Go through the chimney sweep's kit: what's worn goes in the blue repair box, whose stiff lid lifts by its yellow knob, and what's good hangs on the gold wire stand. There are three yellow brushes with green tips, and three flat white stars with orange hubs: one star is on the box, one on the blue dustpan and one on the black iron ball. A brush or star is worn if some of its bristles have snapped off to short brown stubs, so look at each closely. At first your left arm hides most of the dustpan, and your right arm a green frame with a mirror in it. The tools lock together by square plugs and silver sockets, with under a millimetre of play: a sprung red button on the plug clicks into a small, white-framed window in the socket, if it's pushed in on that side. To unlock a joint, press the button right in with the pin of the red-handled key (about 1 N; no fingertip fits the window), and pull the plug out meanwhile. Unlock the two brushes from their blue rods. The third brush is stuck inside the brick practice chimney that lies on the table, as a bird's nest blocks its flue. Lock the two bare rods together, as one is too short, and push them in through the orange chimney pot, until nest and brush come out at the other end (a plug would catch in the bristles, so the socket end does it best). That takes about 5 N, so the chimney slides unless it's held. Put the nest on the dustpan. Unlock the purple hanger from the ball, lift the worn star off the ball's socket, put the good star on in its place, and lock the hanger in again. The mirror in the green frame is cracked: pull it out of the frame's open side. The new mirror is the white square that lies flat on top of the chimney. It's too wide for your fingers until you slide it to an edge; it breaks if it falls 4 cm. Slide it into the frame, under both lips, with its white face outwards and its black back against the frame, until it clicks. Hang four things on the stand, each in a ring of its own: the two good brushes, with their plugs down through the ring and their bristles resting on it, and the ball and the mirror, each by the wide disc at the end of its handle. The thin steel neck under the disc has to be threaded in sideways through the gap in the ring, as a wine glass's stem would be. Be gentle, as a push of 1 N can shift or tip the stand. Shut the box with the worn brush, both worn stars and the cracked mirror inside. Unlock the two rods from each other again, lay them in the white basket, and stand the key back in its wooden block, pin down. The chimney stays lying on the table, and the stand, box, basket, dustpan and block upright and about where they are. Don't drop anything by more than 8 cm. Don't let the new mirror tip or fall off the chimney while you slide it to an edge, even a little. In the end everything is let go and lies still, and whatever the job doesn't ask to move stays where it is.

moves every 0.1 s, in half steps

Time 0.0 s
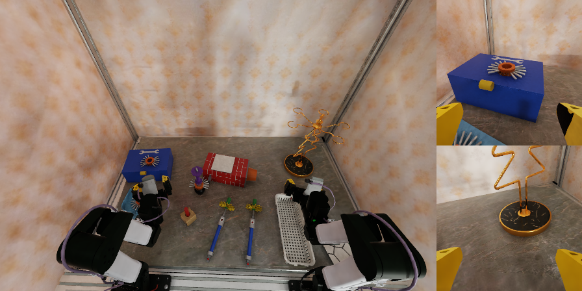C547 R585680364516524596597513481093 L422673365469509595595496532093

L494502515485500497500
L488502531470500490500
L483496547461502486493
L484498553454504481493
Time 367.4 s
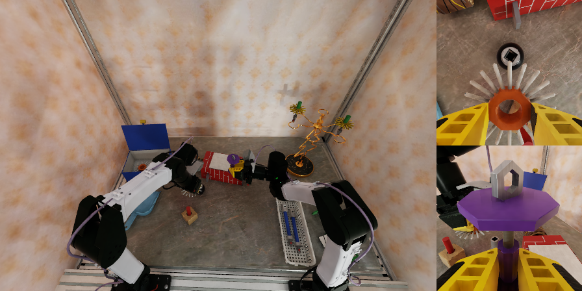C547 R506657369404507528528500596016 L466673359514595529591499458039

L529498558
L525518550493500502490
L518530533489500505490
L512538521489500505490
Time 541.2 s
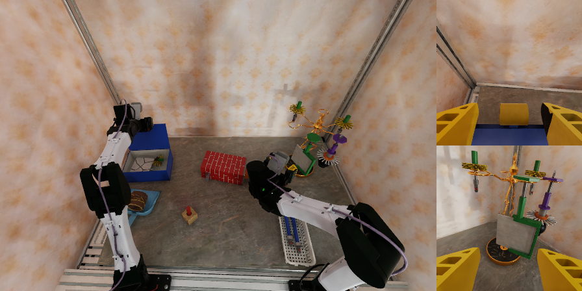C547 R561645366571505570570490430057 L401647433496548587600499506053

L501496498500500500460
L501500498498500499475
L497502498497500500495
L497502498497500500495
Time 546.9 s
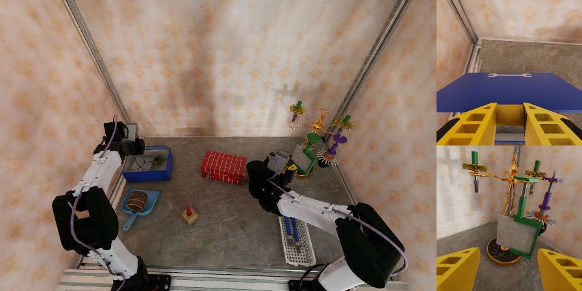C547 R560645366571505570570491430057 L404654397496566575600499507024

L502580450478502499500
L501586454483502500500
L502588460486502499500
L501584471
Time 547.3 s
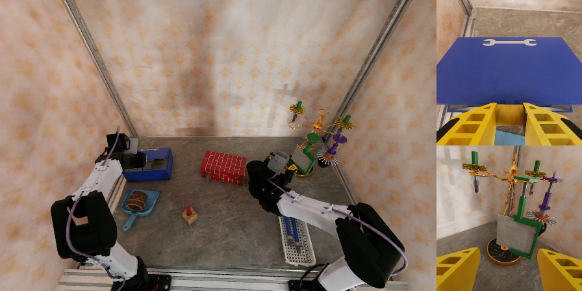C547 R560645366571505570570491430057 L404668386496575566600499507024

L499564487507502500500
L498524506516502502500
L499512509523502502500
L499504509528502503500
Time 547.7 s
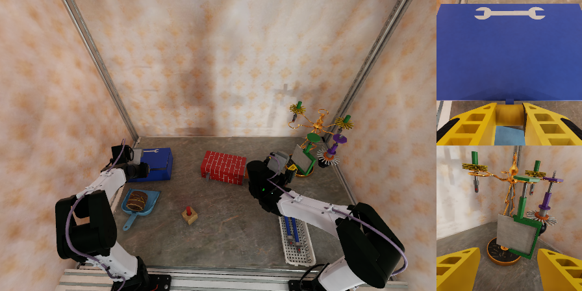C547 R560645366571505570570491430057 L405680383496576565600499507024

L498504506529502501500
L497488510526502502500
L497482515526502502500
L497482515523502502500
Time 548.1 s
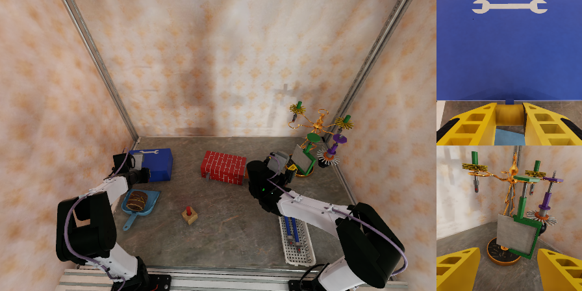C547 R560645366571505570570491430057 L405684381496572569600499507024

L498486513523502502500
L496492512522502501500
L497498510519502501500
L497502510516502502500
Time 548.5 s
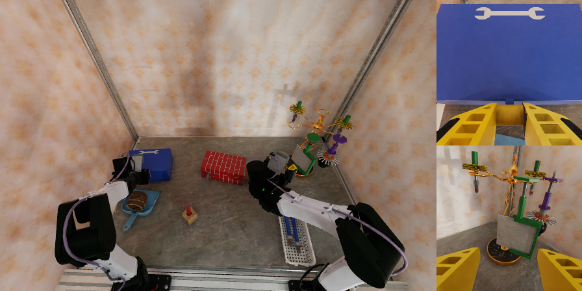C547 R560645366571505570570491430057 L405684381496567574600499507024

L497508508514502501500
L497510508512502501500
L497510508509502501500
L498510506
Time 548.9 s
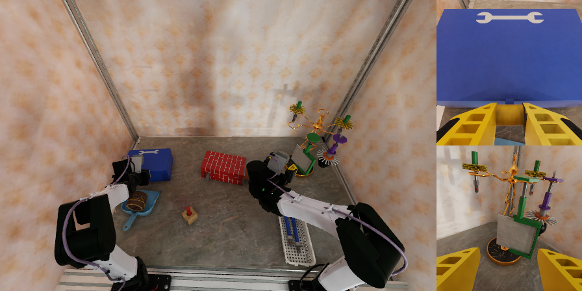C547 R560645366571505570570491430057 L405684382496564577600499506024

L498510506
L498510506
L498510506
L498510506
L498510506
L498510506
L498510506503502500518
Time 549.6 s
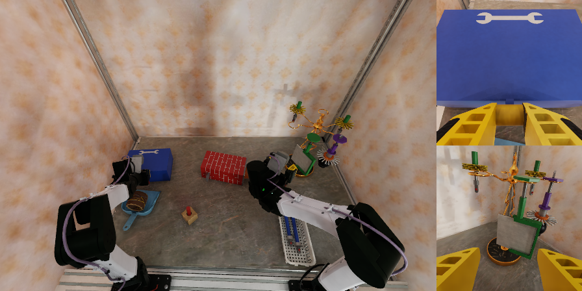C547 R560645366571505570570491430057 L405684382496564577600499506027

L498510506503502500518
L497508508503502500512
L496500512
L496492512507500500500
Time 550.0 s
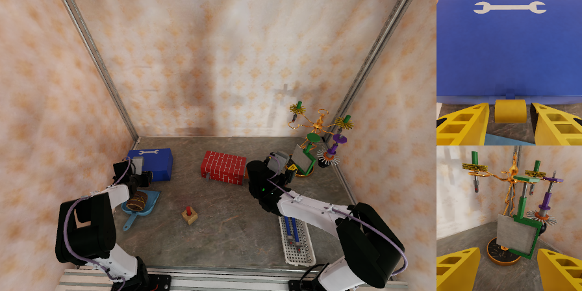C547 R560645366571505570570491430057 L404686381496565576600499506041

L499488512507500500500
L500460497
L500434480
L498406466
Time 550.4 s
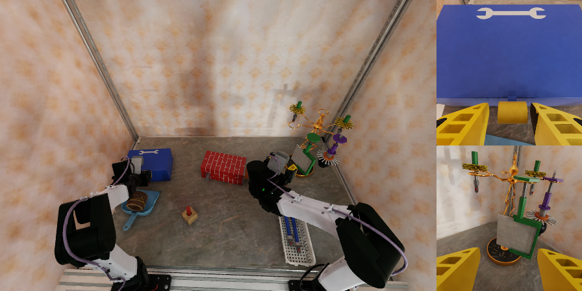C547 R560645366571505570570491430057 L404684380496564577600499506041

L498382459
L500406473
L503444482
L508482486494502498500
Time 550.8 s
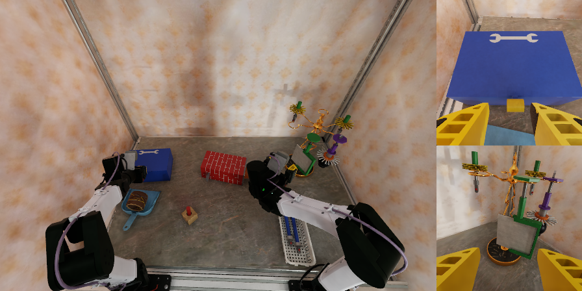C547 R560645366571505570570491430057 L403672377495561579600500507041

L507490488494502498500
L503484492
L504480495
L502478497
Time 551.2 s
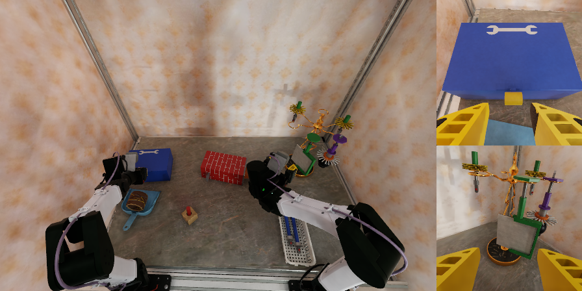C547 R560645366571505570570491430057 L404673376496564577600499506041

L500476500
L500480500
L500490500
hold
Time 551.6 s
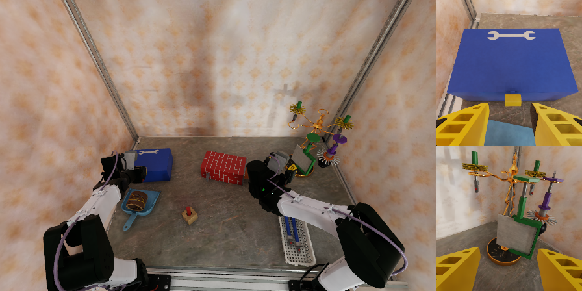C547 R560645366571505570570491430057 L404670376496563578600499506041

hold
hold
hold
hold
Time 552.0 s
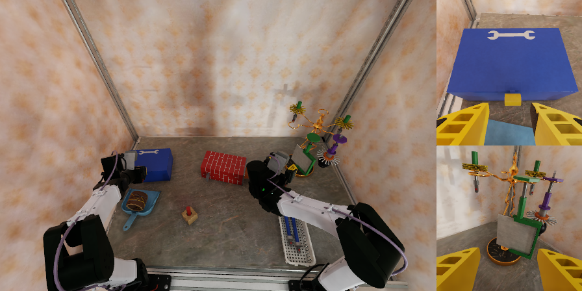C547 R560645366571505570570491430057 L404670376496563578600499506041

hold
hold
hold
hold
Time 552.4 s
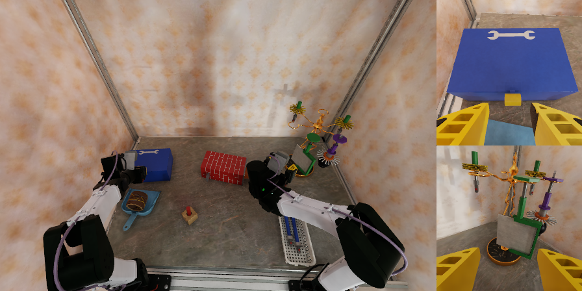C547 R560645366571505570570491430057 L404670376496563578600499506041

hold
hold
hold
hold
